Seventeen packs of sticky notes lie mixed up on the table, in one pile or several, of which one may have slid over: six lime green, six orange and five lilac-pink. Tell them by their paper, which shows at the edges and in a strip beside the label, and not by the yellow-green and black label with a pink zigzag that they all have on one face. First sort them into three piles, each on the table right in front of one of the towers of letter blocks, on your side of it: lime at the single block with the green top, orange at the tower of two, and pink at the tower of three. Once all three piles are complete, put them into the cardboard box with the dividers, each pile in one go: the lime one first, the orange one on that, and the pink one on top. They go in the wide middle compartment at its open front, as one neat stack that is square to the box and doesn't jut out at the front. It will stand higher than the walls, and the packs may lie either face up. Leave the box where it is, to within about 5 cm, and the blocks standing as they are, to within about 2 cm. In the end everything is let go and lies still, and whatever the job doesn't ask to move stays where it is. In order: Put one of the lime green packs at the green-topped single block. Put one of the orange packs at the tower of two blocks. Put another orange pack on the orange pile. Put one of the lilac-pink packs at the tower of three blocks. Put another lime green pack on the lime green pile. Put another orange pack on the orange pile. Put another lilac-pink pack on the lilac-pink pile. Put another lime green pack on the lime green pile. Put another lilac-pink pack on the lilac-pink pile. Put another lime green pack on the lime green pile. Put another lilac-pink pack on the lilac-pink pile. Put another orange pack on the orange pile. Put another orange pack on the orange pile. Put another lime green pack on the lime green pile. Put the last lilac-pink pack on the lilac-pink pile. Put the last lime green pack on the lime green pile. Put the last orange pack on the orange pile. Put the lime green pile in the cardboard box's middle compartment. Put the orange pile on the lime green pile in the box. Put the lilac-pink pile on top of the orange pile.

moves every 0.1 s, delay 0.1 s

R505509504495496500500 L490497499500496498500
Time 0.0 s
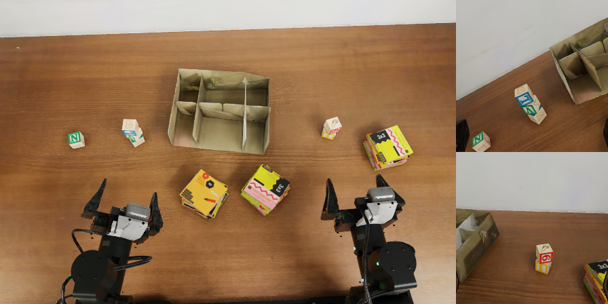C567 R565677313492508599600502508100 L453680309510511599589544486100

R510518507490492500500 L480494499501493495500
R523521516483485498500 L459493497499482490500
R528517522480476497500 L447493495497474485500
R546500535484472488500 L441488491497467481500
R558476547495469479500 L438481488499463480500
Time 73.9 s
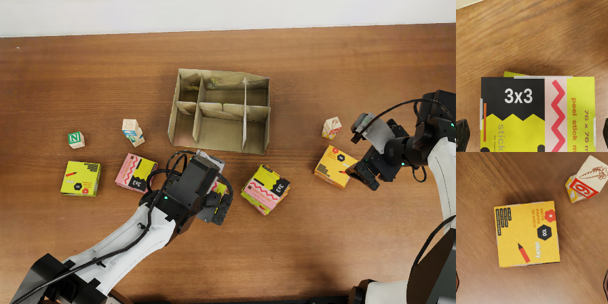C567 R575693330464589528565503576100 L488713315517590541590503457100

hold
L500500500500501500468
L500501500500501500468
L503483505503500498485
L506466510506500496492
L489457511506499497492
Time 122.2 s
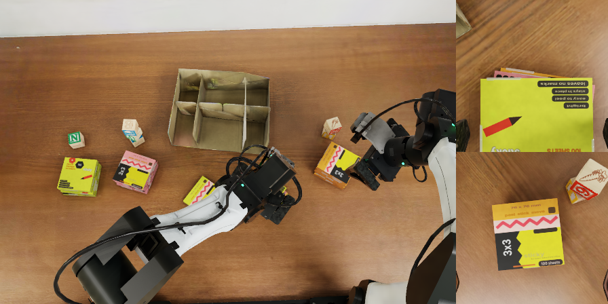C567 R574692330464589527565503576100 L524715317525590536579502438099

hold
hold
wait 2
L499501499500500500469
L499501499500500500469
L503485502502500498485
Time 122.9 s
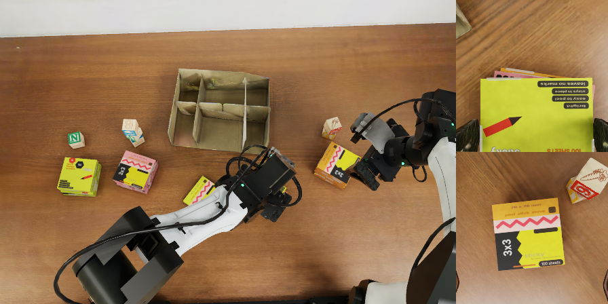C567 R574692330464589527565503576100 L524715317525590536579502438077

L507468506504500496492
L490455505504499496492
L475443507505498495491
L454448509506495494490
L437468506504494497490
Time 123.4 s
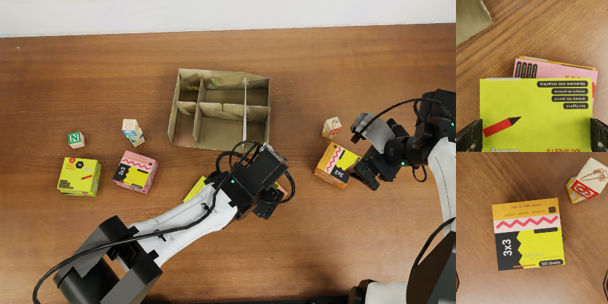C567 R574692330464589527565503576100 L515703318526589538581502442077

L426490502500493501490
L427498502499493501490
L431495505501492500490
L432492506502492499490
L432493506502492500490
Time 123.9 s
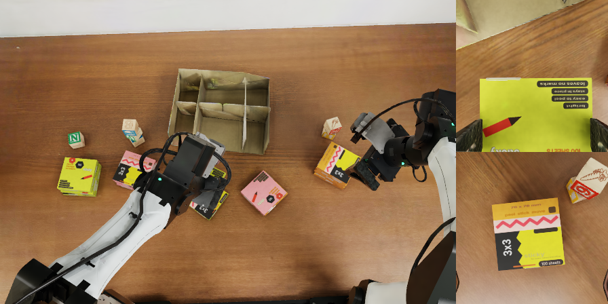C567 R574692330464589527565503576100 L485703321518590540590502456077

L431495506501493500490
L432497505501493500490
L432497505501494500490
L433495505501495500490
L433492507502495500490
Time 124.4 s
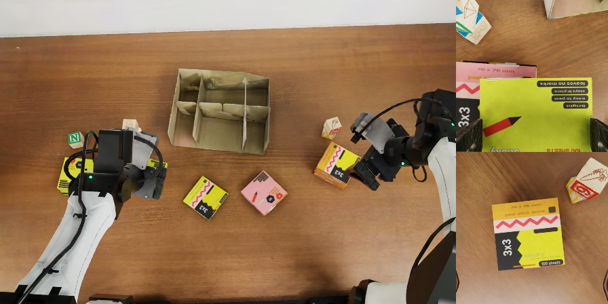C567 R574692330464589527565503576100 L448704324508591542597502477077

L433491511503496500490
L431489516504496500490
L435493516504497500490
L440499513503498499490
L461506511503500499490
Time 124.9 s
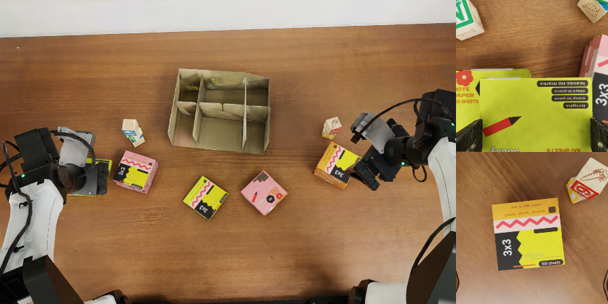C567 R574692330464589527565503576100 L421706324502591541600501491077

L476508512504502500490
L491501513505503501490
L498496510504503500490
L499496507502502500490
L500496506
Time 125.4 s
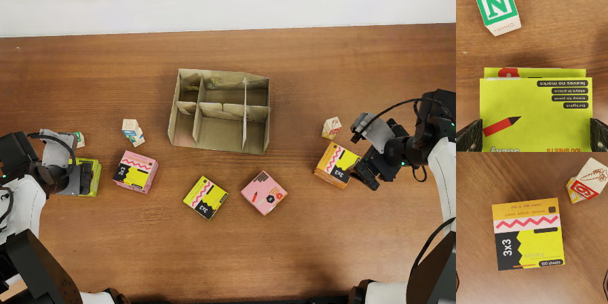C567 R574692330464589527565503576100 L412710326502591542600502492077

L500495506
L500495506
L499495506
L499496506
L499496505
L499496503
